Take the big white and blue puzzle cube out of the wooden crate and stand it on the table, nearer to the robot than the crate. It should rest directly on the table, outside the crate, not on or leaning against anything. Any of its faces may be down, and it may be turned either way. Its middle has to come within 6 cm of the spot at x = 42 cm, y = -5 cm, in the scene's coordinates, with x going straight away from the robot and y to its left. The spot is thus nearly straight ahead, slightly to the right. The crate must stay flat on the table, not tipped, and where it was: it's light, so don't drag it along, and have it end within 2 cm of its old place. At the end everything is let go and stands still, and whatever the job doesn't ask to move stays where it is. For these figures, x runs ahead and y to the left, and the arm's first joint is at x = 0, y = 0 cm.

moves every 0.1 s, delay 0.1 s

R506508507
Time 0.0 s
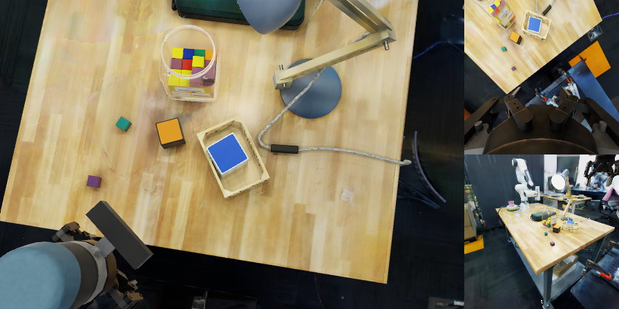C582 R461689235501600500569499427085

R511515514500501500500
R521530526500502500500
R525539532499504501500
R532549538499505501500
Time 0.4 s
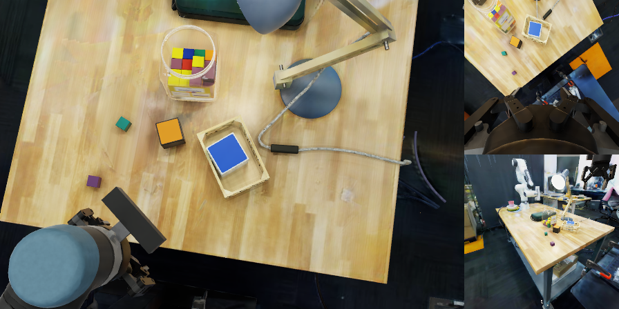C582 R468696244502600501567499426085

R533552540499505501500
R534555541499505501500
R534555542499506501500
R534554541499507501500
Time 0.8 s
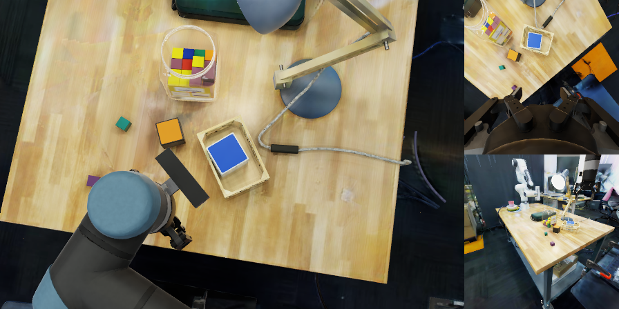C582 R479712258501600500563499422085

R535552543500507501500
R535551543500506501500
R535551544500506501500
R534553542500505500500
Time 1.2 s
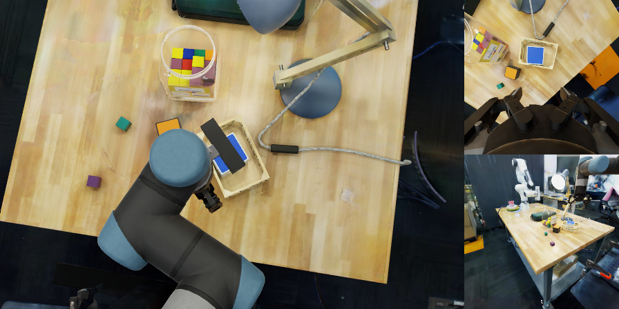C582 R491731273500600500556500417085

R532555540500505500500
R525553531500503500500
R520550524500503500500
R511538513
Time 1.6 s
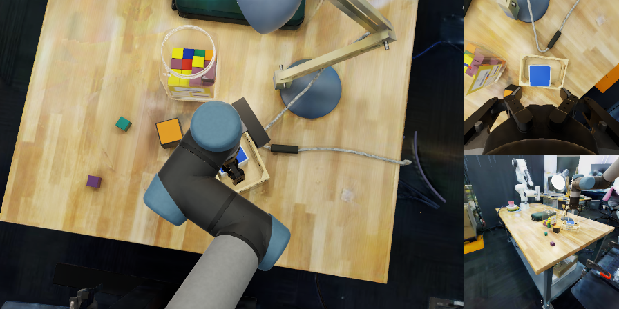C582 R502753288500600500552500414085

R506528507
R502513502
R501507500
R500502498
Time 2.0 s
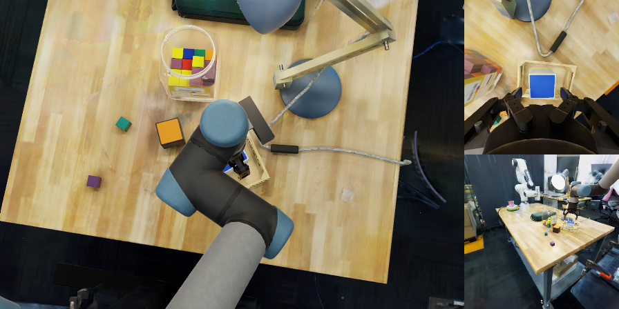C582 R504759290501600500551500414085

R500501499
R499501499
R499501499
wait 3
R500508499
R501516498
R501522498
R500523498
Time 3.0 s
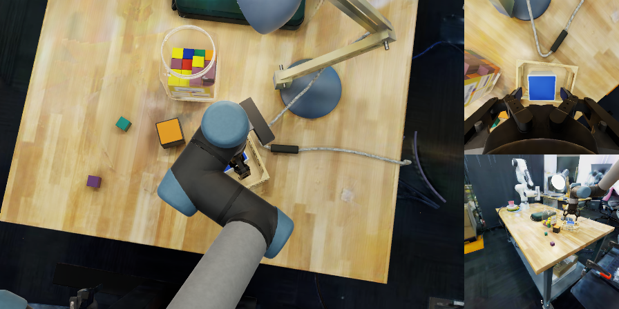C582 R505763290501600500551500414085

R499520498
R499517497
R498513497
R498512497
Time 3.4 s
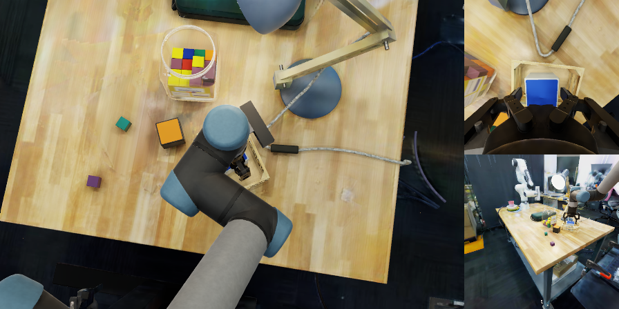C582 R505769290501600501551500414085

R498509497
R498508497
R498504498499500501460
R499502498499500501460
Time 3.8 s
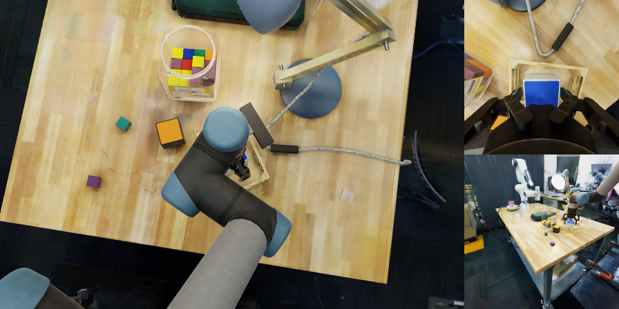C582 R505771290501600500551500414085

R499501498500500500460
R500500499500500500460
R500500499500500500460
R499501499500500500460
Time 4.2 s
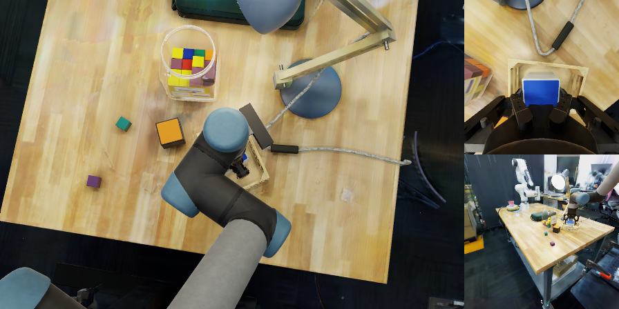C582 R504771289500600500551500414069

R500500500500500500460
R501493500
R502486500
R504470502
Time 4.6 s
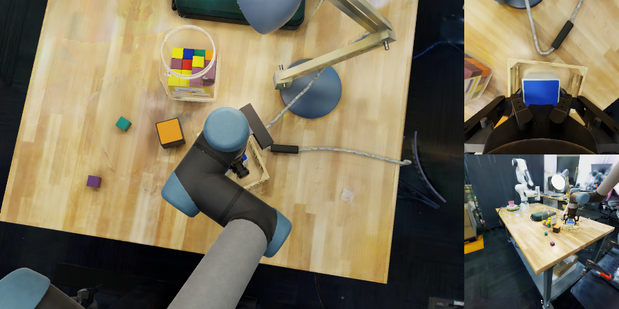C582 R504770289500600499551499414069

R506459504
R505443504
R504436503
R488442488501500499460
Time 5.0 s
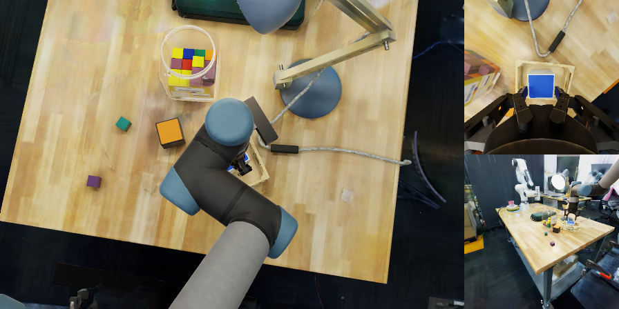C582 R505756289500600499551499414057

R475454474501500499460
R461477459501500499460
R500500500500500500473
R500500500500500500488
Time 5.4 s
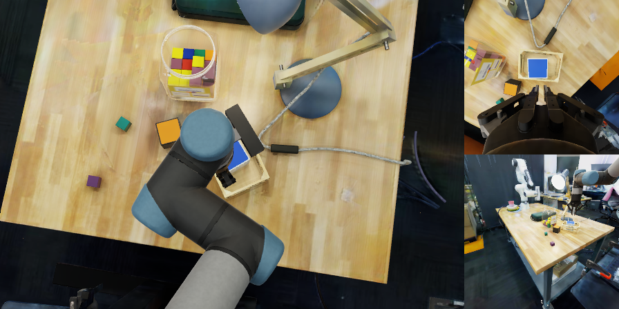C582 R497742280500600500551500414008

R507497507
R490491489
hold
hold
